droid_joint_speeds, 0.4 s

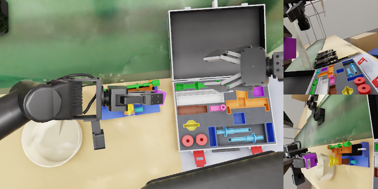R joints -95 -92 123 -141 132 -9 -22, 298 -137 311, 23 82 -53, -97 20 -11, 51. L joints -61 52 -99 -105 -67 -27 30, 277 -5 235, -17 -96 -20, 33 14 -93, 34. Camera 190 50 904, 15 -3 -99, -22 -98 0

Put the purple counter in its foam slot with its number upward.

[0.27, 0.23, 0.27, 0.41, 0.09, 0.94, 0.18, 0.52, 0.11, -0.18, 0.06, 0.24, 0.27, 0.02, 0.25, 1.00]
